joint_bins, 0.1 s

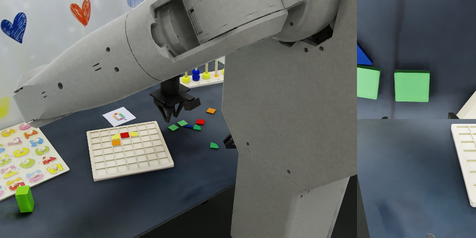R joints 41 -39 26 129 -1 -4 23, 190 -5 118, 38 86 -33, 91 -41 -1, 10. L joints 53 29 -88 -96 -37 -14 77, 453 -26 47, -1 -1 -100, -8 100 -1, 34. Camera -370 612 779, 63 -51 -58, -63 -78 0

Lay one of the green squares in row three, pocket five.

128 128 128 128 128 128 128 30 128 127 127 130 127 127 127 100
